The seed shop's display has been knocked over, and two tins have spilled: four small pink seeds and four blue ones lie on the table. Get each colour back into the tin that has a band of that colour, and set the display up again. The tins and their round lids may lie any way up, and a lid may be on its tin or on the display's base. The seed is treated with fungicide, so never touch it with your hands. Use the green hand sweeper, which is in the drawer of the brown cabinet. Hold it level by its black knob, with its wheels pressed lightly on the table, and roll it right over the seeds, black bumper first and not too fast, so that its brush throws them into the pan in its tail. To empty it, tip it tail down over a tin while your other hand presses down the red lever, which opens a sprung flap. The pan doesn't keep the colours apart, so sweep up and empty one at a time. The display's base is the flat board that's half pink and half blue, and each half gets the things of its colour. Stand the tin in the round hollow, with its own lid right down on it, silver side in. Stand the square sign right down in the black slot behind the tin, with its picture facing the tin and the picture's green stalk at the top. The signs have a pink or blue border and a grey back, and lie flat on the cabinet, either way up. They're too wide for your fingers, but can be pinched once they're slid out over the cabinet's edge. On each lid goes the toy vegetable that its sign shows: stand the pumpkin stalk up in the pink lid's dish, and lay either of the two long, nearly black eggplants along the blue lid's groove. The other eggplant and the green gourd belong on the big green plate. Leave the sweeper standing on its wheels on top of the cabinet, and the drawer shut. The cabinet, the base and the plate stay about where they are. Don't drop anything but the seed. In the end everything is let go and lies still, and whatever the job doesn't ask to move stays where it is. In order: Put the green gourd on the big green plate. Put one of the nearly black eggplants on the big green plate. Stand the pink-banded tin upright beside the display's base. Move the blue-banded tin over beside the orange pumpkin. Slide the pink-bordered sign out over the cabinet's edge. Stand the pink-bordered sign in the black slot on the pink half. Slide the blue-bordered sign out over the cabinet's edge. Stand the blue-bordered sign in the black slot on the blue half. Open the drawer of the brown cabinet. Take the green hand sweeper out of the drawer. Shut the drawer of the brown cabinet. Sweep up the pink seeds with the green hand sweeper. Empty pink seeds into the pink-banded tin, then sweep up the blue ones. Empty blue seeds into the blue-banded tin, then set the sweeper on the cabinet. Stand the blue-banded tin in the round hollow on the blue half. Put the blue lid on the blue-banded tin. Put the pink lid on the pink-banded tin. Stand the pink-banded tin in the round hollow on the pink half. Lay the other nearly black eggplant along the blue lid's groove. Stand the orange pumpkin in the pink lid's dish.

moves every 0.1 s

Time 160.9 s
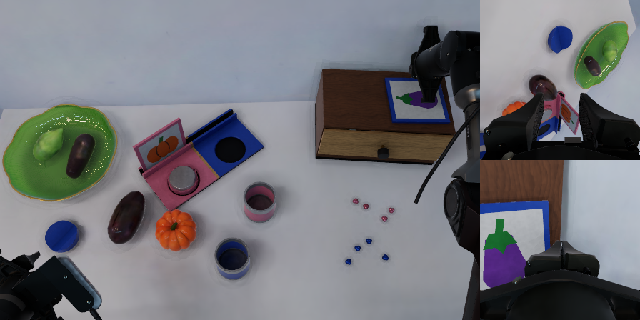C561 R588679399503584555503445584000 L419670296489577562443444560038

hold
hold
hold
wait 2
R500504500
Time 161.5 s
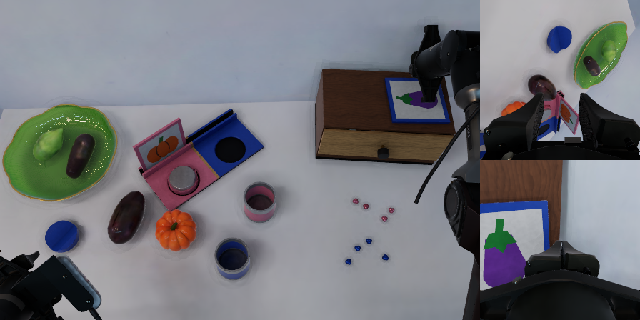C561 R588679398503584555503445584000 L419670296489577562443443560038

R500507500
R499509500499500500500
R499510501
R500512501
